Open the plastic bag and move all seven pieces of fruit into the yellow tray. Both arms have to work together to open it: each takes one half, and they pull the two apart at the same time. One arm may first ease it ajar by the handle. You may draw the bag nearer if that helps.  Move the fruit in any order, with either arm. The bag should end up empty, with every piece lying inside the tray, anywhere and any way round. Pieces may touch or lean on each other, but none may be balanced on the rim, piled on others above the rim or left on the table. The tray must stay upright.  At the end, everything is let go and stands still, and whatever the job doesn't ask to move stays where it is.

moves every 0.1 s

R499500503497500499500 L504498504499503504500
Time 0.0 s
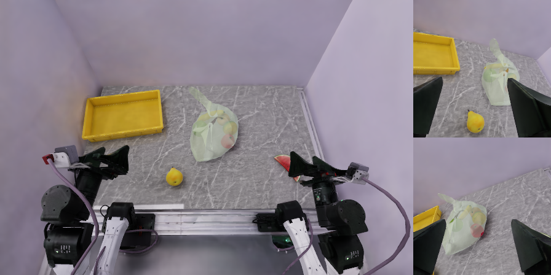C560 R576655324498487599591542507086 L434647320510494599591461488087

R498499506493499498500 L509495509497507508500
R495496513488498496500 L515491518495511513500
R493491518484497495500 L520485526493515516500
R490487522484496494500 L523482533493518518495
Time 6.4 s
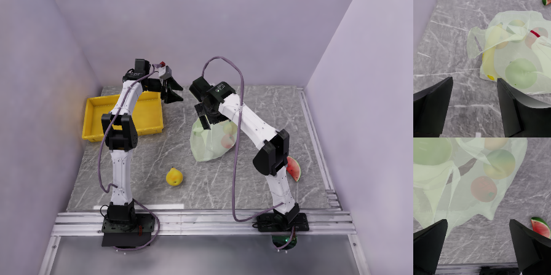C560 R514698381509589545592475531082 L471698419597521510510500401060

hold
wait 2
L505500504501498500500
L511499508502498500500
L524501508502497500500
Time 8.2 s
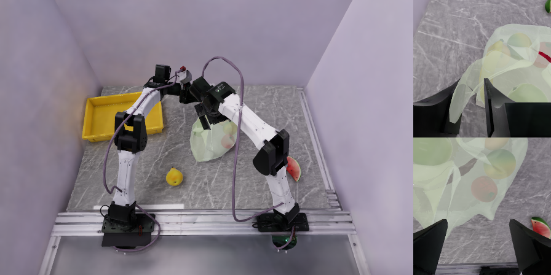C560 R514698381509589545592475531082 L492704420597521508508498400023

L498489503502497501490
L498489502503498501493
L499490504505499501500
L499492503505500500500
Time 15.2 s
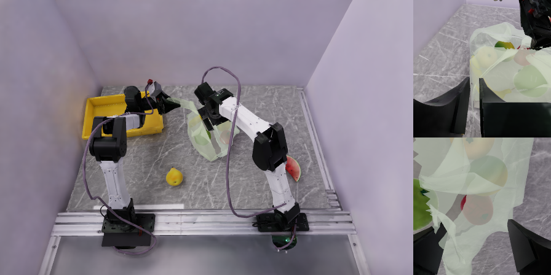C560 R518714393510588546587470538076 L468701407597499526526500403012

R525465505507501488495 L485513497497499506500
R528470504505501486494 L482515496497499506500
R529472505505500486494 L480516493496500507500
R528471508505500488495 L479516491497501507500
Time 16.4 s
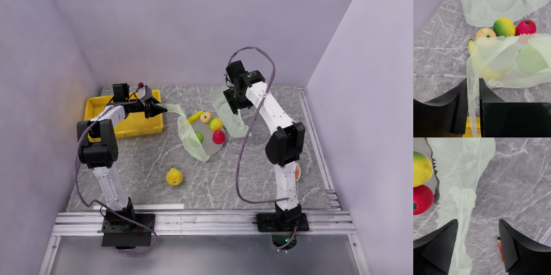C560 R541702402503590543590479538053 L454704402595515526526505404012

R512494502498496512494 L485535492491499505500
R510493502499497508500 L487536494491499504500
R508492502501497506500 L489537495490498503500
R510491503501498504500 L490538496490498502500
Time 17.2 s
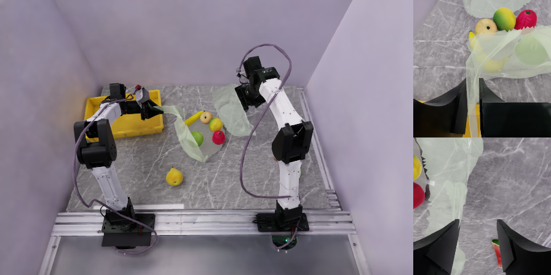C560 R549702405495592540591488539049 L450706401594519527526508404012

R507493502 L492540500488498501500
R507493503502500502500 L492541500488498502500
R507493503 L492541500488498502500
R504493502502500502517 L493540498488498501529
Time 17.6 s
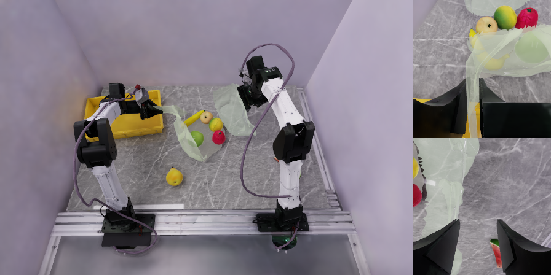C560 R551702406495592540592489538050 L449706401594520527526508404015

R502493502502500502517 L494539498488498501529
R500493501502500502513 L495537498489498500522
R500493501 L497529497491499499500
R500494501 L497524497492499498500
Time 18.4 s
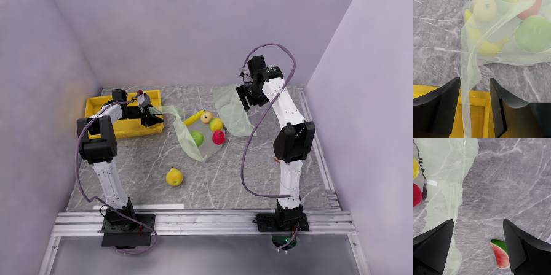C560 R552702406493592539592490538065 L447717400593524526528498404040

R500494501 L501495501
R500494501 L501495501
R500496501 L501495501
R500499501 L501495501
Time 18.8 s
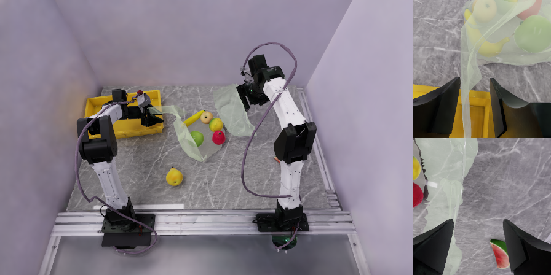C560 R552700406493591541592490538065 L447717400593524526528498404040

R500501501 L501495501
R500502501 L501495501
L501495501
L501496500
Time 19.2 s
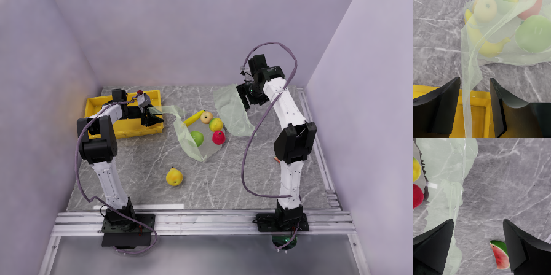C560 R552700406493591541592490538065 L447717400593524527528498404040

L501496500
L501496500
L501496500
L501496500
L501496500
L500496500
L501496500
L501496500
L500496500
L500497500
hold
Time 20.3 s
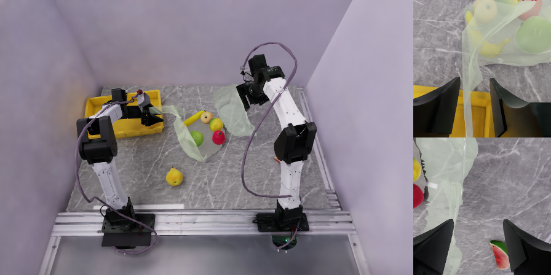C560 R552700406493591541592490538065 L447716401593524527528499404040

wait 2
R496502499499500501494 L500500496496500504500
R493503499499499502494 L499500493492500508500
R488505497499499503487 L499494493489499514500
R484507496498499504489 L497492493488499520500
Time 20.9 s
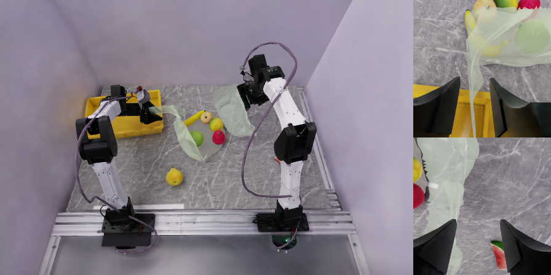C560 R551700406492591541592491538055 L447712401592529526528496404040

R483508495498499505487 L499493493489499520500
R484508494497499504488 L500494493490500519500
R484508493497500504491 L498500492491499516500
R485505493498500504500 L496504494492499513500
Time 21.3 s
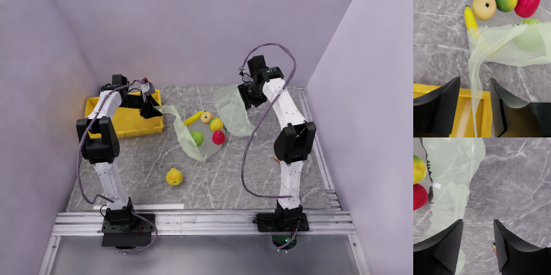C560 R549702406489591541592493539040 L448706401588542524528495404040

R486506493498500503493 L496507496494499510500
R488505493498500503494 L496507499496499508500
R488503494498500502495 L498507501498500507500
R488502494 L499507503499500507500
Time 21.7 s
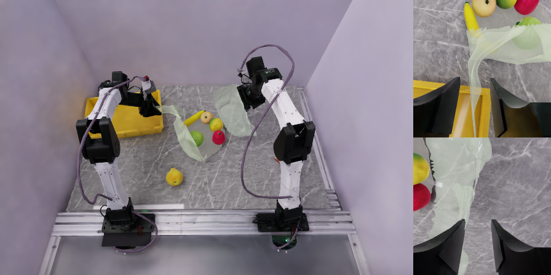C560 R548703405488591539592494540034 L448704401586546523529495404040

R489502494 L499506504500500506500
R490502494 L499509503499500506494
R491502494 L498512502498500505494
R492502494 L497513501498500505487
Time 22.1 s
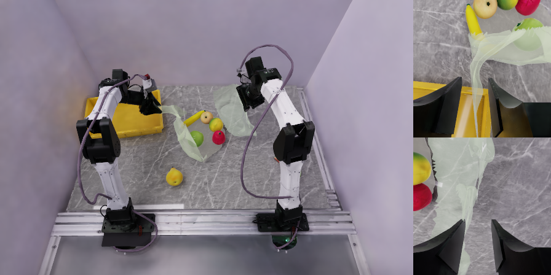C560 R547703405488591539591495540034 L448702401585547524529496404034

R492502494 L497514501498500504487
R492502494 L497515501498500504487
R492501495 L497515501498499504487
R495498497 L498514501497499504488
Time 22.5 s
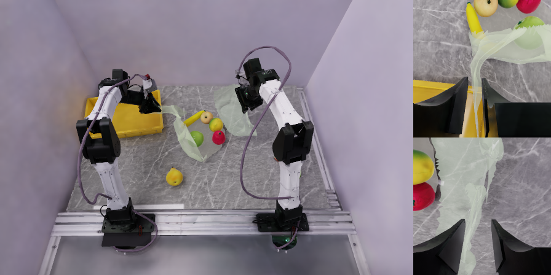C560 R546704404488592538592496540034 L448703401584549524529497404016

R498496499 L499513501497500503490
R501496499 L500511500498500501492
R501497500 L499509500498500500494
R501498500 L499506501499500500495
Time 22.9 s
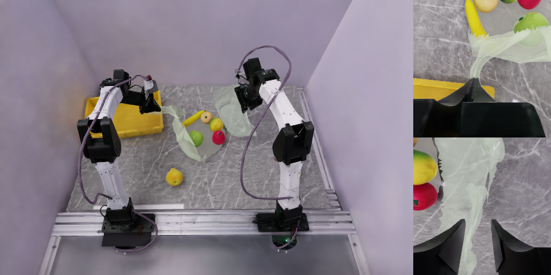C560 R545703404487591538592496540034 L448704401583551523529496404000

L499505500
L500503500
hold
L500500500500500500504
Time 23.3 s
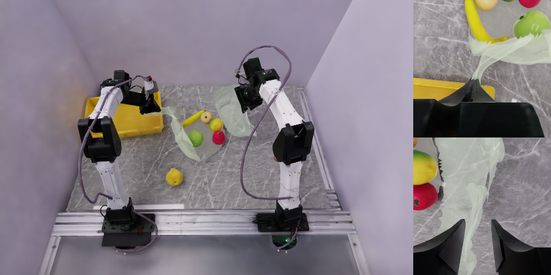C560 R545703404487591538592496540034 L448705401583551523529496404000

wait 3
L500500500500500500538
L500500500500500500538
L500500500500500500531
hold
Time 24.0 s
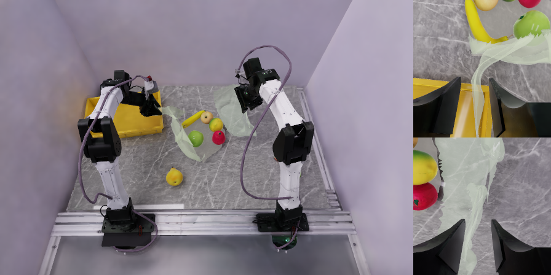C560 R545703404487591538592496540034 L447705401583551523529496404038

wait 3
L495505498
L489511497502501500500
L485516495
L484516495
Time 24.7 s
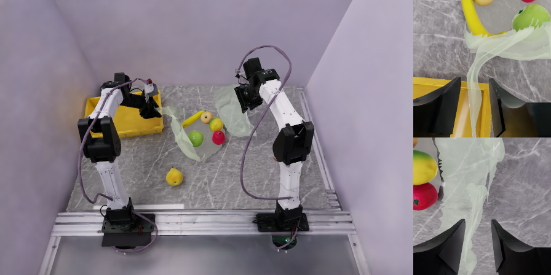C560 R545703404487591538592496540034 L446709400583551522527496404038

L483512497
L487508498
L491507497
L493507497500500498500
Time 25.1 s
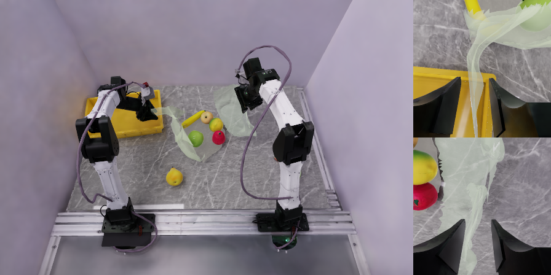C560 R545703404487591538592496540034 L442712399582552522527498404038

L493507497
L492506497499499498500
L492506497498499498500
L494504497498499498500
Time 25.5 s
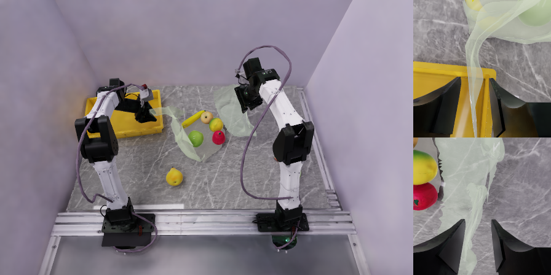C560 R545703404487591538592496540034 L440714399582552522528497404038

L496502498499499498493
L498500497499499498493
L498499497499499498486
L498498498499499498486
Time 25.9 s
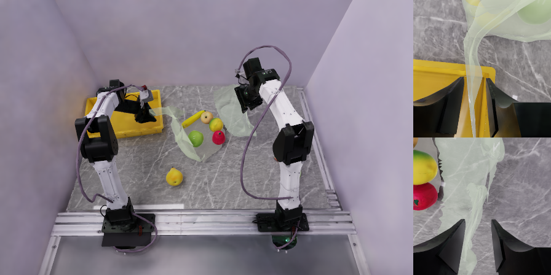C560 R545703404487591538592496540034 L440715398582552522528496404026

L498496499500499498486
L498496499500500498487
L500497499500500498489
L501496499500500498491
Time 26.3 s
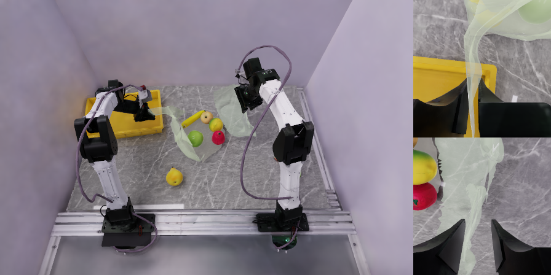C560 R545703404487591538592496540034 L439715398582552523529496404010

L502496500500500498493
L502497499500500498495
L502497499500500498495
L502497500
L502497500
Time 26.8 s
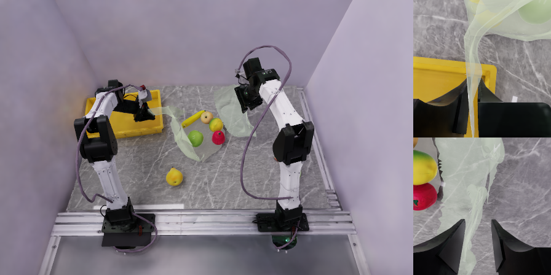C560 R545703404487591538592496540034 L439715398582552523529496404010

L502498499
L502498500
L502498500
L502498499
L502498499
L502498499
L502499499
L502498499
L501498500
L501498500
L501498500
R499498499502502496494 L501498500499500503504
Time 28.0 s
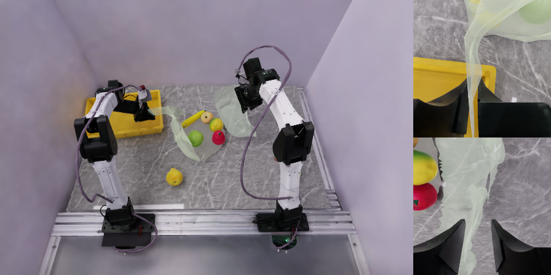C560 R545703404487591538592496540033 L439715398583551523529496404010

R499496498503503492494 L501498499496499506500
R492493495506504486487 L502496499494499510500
R484490491508504481487 L504494500492498514500
R476488487509504479487 L506493501491498518500
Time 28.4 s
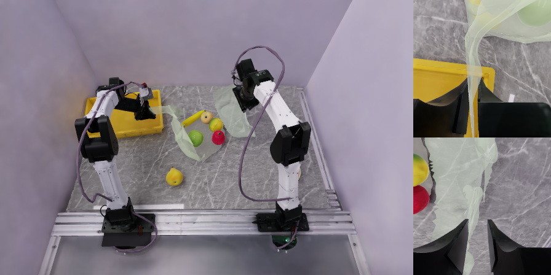C560 R544702403501590544591481537020 L441712399581555522530494405010

R471488484509503478487 L508495501491499520500
R468493482509503479490 L508496502491499520500
R469498483508504480491 L508499502492500519500
R481504489506505485493 L504508501493500516500
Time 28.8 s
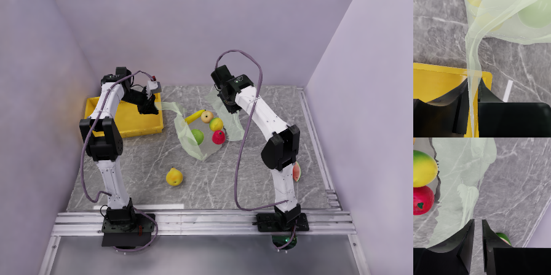C560 R533697398517583553584459536009 L445706400573566519531494405010

R486507492504504487494 L501513501493500514500
R488509493503503489495 L499514502495500512500
R487511492501502489495 L500511504496501511500
R485512491500501490504 L499510504497501510500
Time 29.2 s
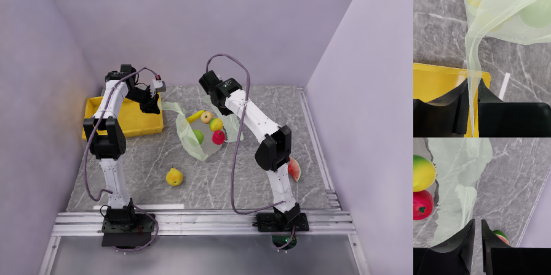C560 R529696397527577558580449531008 L446706400569570517532492406010

R486513492499500492500 L499510504498501509500
R488514493498500495500 L498511504499501508500
R489515494497499496500 L498511504499501507500
R488516494497499497500 L499510505500502507500
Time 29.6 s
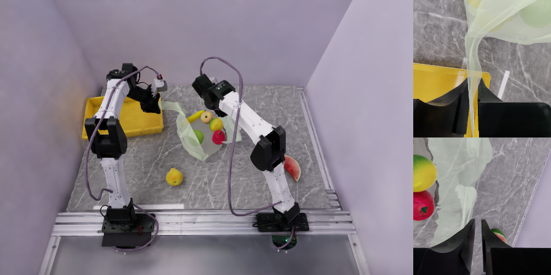C560 R527696396531574559577444530008 L447706400568572517532491406010

R487516494497498498500 L499509506500502507500
R486517494496498498500 L499509506500502507500
R488517495496498499500 L499510506500502507500
R489516495496498500500 L499511505500502506500
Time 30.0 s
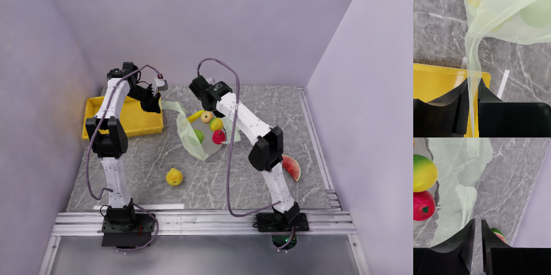C560 R526696396533573560576442529008 L447705401567572516532491406010

R491516495496498500500 L499511505501502506500
R491516495496498501500 L498511505501502506500
R491517495495498501500 L498511504501502506500
R491517495495498501500 L498510504500501506500
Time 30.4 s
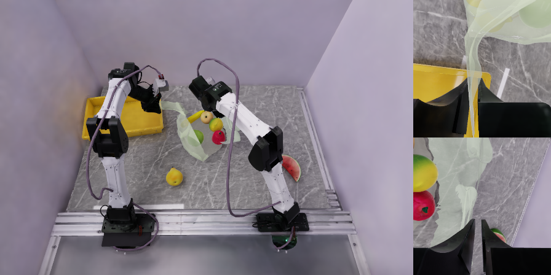C560 R525696396533573560576442529008 L448707401566574515532491406010

R492516496496499500500 L498508503501501504500
R493516496496499500500 L497504503501501503500
R494515497496499500500 L497500502
R495515497496499501500 L496499501
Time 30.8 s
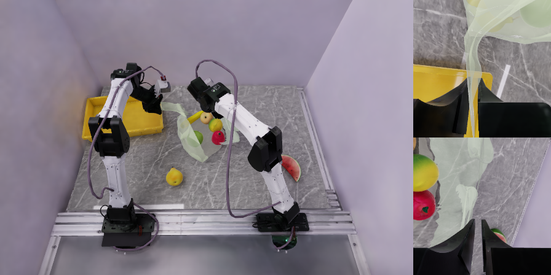C560 R524697395533572561575441529008 L448708401564575514531492405010

R497513498496499501500 L496499501
R497512498496499501500 L497499501
R498512499495500502500 L497499501
R499512499495500502500 L497499501
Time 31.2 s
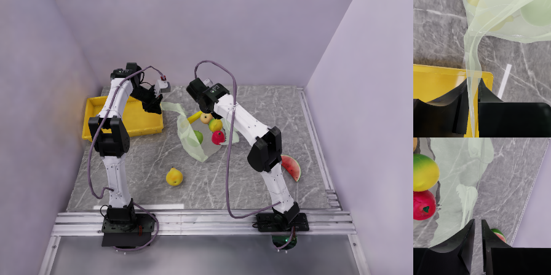C560 R524697395533572561574440529008 L448708401564576514530493405010

R499512499495500502500 L498500500
R498512499495500502500
R498512499495500502500
R499512499495500502500
R499512499495500502500
R499512499495500502500
R499512499495500502500
R500509500493499505500 L499500502503500496500
R502506501492498508500 L499499503506501492500
R505506503490497513500 L496501502508502488500
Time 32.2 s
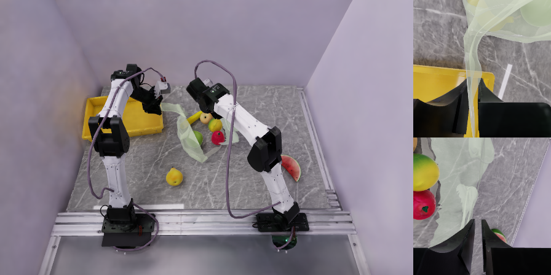C560 R524697395533572561575441530008 L447710401565575515530493405010

R507506505489496517500 L493496500510502484500
R511507506488496521500 L492498500511502481500
R512507507488495524500 L491499499511503480500
R512508507488494524500 L490501498512502479500
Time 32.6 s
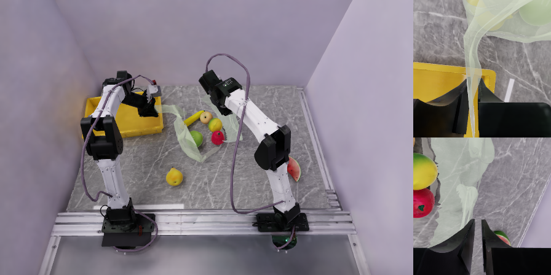C560 R530697398522580555582454533009 L443712400575563519528495404010

R512509506488494525500 L490502497512502478500
R511509505488494524500 L491504495511502479500
R511509505489494523500 L492504495510502480500
R509509504490494521500 L493505495509502481500
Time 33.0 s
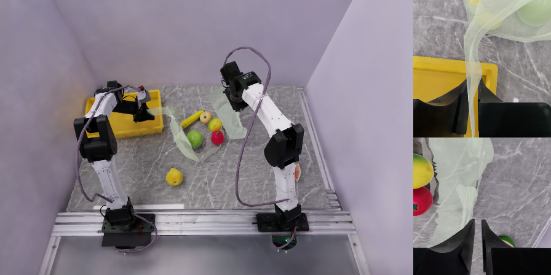C560 R538699401507588548590473535008 L438716398584549523528497404010

R507508502491494519500 L495506495508501482500
R504506499492494517500 L497508495506501483500
R503503497493495514500 L500510495503501484500
R504500496495495511522 L503508497502501487500
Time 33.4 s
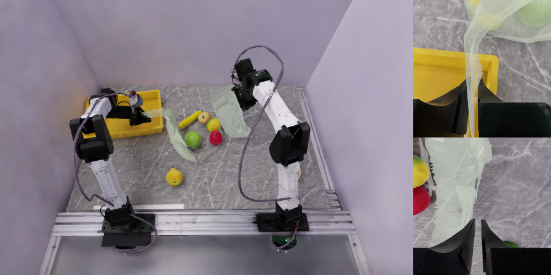C560 R543702404495590542592488536009 L434718397588539526529500404010

R506498497496495508522 L505506497501501490500
R506496497497495505518 L507504496500501492500
R513493500499498501523 L506503497499501493531
R515492501500499500522 L506503497499501494532
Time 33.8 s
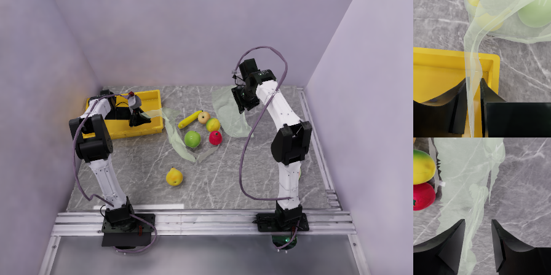C560 R542705403486592537591497541042 L434719397589536527528501404026

R516490502501500499517 L506503497498501494526
R521484504503502498500 L505502497498500494500
R524481505504503496500 L504500497498500496500
R527480507505503496500 L503499498
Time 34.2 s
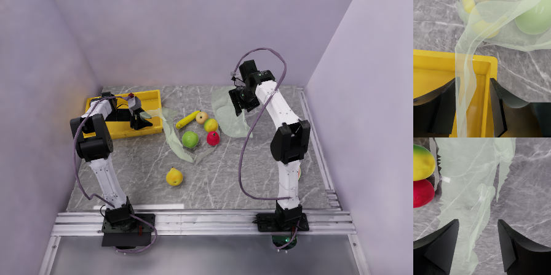C560 R541707402483593534591501542051 L435720397591532526528499404040

R526479507506503495500 L501498500
R524476507507503495500
R522475507507503495500
R521475506507503495500
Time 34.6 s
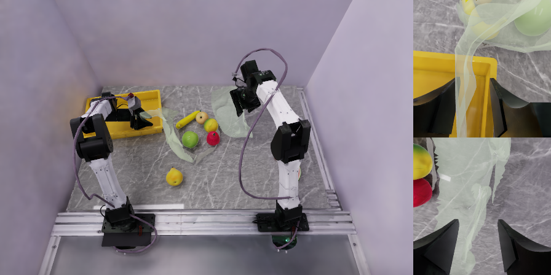C560 R542708403483593533591502542051 L435720397591532526528499404040

R521475506507503495500
R522475507507503495500
R520476507507503495500
R516479505507503495500
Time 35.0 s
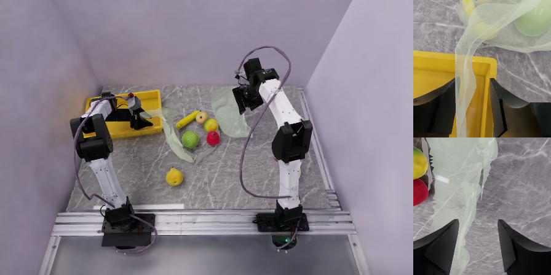C560 R545705404485592535591499541051 L435720397591532526528498404040

R510485502505502496500
R504489498503501498500
R501490498
R499492498
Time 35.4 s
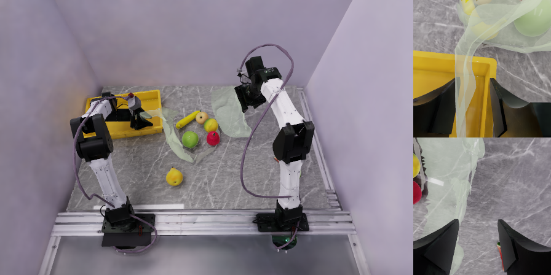C560 R547702405488591539592495540051 L435720397591532526528498404040

R498496499
R498501499
R497504500
R497504500
R498504500
R499504500
R499504500
R499504500
R499504500
R499504500
R499504500
R501496494498499500500 L500492499498500500500
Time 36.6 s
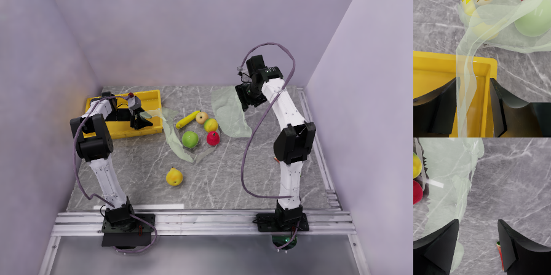C560 R548701405488591540592495540051 L435719397591532526528498404040

R503489487497499499500 L500483498496499500500
R506480483498499499500 L501469499494498502500
R508469482501498500500 L502460498492496504500
R510471484504498501500 L509454494491494509515
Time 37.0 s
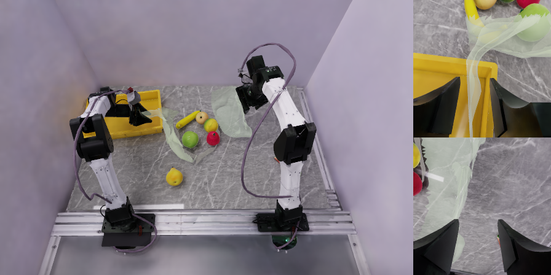C560 R549700401489593536592496540051 L435714398590535526530494405042

R512474485506497501500 L516448489492493513515
R514481487506497502500 L519448486493492514511
R516492489505497501505 L520451485493492515513
R515500493504497501505 L517458486493491515513
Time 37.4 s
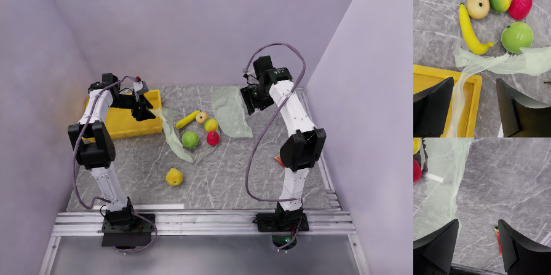C560 R553696395488592537591495541054 L443698394584548527534492406062

R514503493504496501500 L515463486492491516509
R516503490504496502500 L519466484492490518512
R519503487505495502500 L522466484493489520511
R516499490506496502500 L517473486495490517508
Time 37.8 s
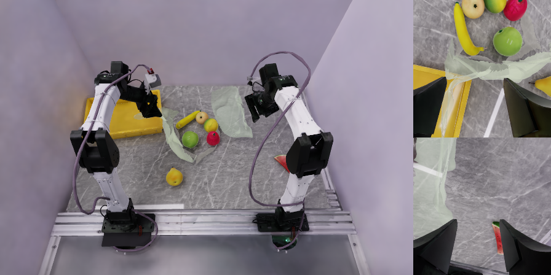C560 R558700389487593535590497543056 L451688391574562526540492409077

R518501488506495501506 L518483488496489518507
R520504487506494501506 L519494490497488519507
R524510481504494501508 L521510492497487519508
R526511480504494501500 L525518493498488518500
